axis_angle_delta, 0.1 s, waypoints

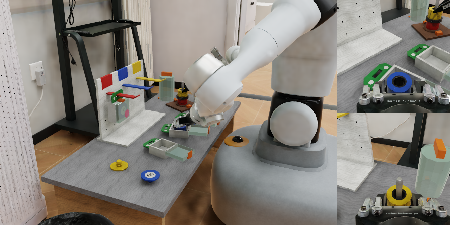R 522 -288 352, 78 25 -58, 31 -95 0, 49. L 419 12 307, 59 -57 -58, -70 -71 -1, 58. Camera -23 1165 877, 36 -85 -38, -92 -39 0

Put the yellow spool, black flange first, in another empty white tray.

right position: 0.0 0.0 1.5; rotation: -0.42 -0.71 0.56 0.2; gripper: 3.6
left position: -0.4 0.9 2.0; rotation: -0.13 -0.04 -0.99 0.1; gripper: 5.7
